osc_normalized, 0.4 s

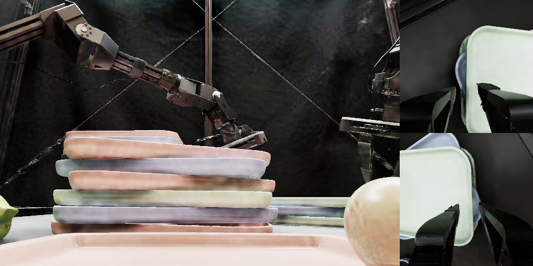R 161 -297 75, 40 9 -91, -55 -77 -32, 24. L 298 -93 71, 10 -39 -92, -54 -80 28, 24. Camera -310 15 36, 97 1 26, 0 -100 1

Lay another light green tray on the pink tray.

[0.002, 0.021, -0.101, 0.009, 0.001, 0.001, 0.07, -0.020, -0.018, -0.125, 0.004, 0.000, 0.000, 0.07]
